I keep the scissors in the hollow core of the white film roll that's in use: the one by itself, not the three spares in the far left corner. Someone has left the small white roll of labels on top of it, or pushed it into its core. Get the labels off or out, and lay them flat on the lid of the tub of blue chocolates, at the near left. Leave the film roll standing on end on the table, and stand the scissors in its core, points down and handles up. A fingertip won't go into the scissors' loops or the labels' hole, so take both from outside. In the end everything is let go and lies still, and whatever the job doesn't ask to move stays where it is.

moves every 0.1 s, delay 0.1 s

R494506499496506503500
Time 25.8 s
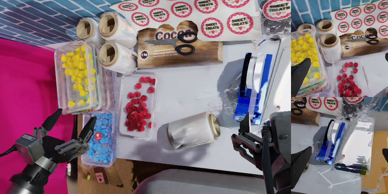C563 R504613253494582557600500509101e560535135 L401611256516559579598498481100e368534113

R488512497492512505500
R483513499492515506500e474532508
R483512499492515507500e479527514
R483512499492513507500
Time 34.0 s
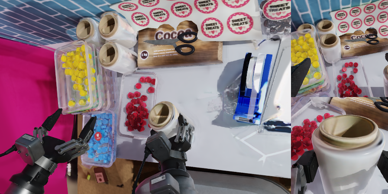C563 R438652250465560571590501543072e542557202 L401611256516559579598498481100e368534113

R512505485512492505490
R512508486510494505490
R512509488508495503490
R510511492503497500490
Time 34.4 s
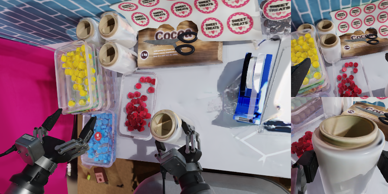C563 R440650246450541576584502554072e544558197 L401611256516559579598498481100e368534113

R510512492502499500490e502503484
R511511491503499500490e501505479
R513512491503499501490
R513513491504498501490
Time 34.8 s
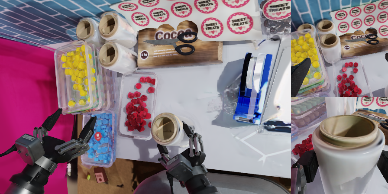C563 R440650244446533577582502557072e543559192 L401611256516559579598498481100e368534113

R512513490504498500490
R511514492502499499490e498504483
R511514493e501503485
R511513494498501496490
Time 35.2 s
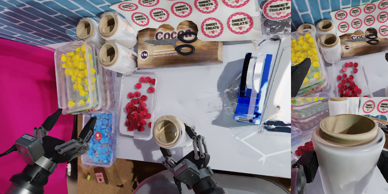C563 R441649243442525578581502559072e542561189 L401611256516559579598498481100e368534113

R510513494498501496490
R510513494498501496490
R511513494498501496490
R510513494498501496490
R510513494498501496490
R510513494498501497490
R510513494498501497490
R510513494498501496490
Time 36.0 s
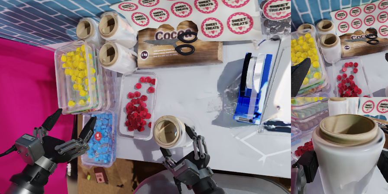C563 R441649243443525578581502559072e542561188 L401611256516559579598498481100e368534113

R510513494498501496490
R510513494498501496490
R510513494498500496490
R509501495498500496490
R507488496498501496490
R505481511499503499490
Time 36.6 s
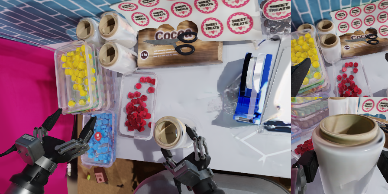C563 R443649242444528578581500558072e543560188 L401611256516559579598498481100e368534113

R498476526500504502490e510495497
R497483538501506502490e501500496
R502494539500507501490
R501499533500506500490
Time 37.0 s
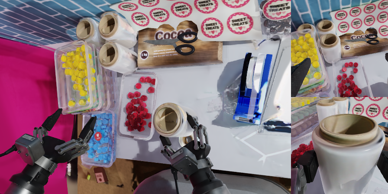C563 R444645252449530581585500553072e547558187 L401611256516559579598498481100e368534113

R500500532501505501490
R500502530501504501490e488507496
R500503525501504500490e490507493
R502503520501504501490
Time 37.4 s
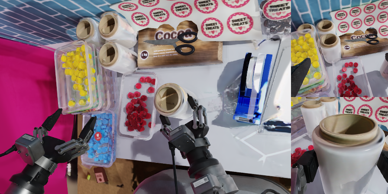C563 R445646264454529584588500548072e543560188 L401611256516559579598498481100e368534113

R500501510
R500501509500501500490
R499502511
R498501512501501501490e492505493
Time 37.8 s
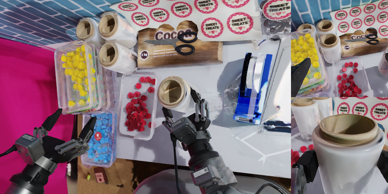C563 R446648267457530585589500545072e541561187 L401611256516559579598498481100e368534113

R499500510e493505490
R500502506
R499502505500502500490
R498500507
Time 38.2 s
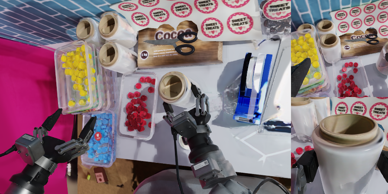C563 R446650270458530586590500544072e538563186 L401611256516559579598498481100e368534113

R498500507
R499500506e495503493
R499497505e497503493
R499497502
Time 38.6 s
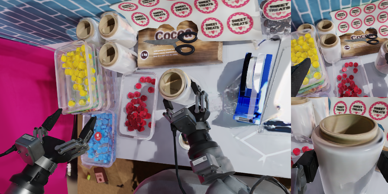C563 R446651272458530586590499544072e537564185 L401611256516559579598498481100e368534113

R498498501
R498497501
R498497501
R498497501
R498498501
hold
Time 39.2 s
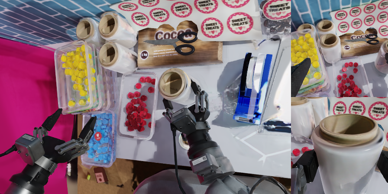C563 R445650272459529586590500543072e537564184 L401611256516559579598498481100e368534113

hold
hold
hold
R501503499503500501490
R502506498504500502490
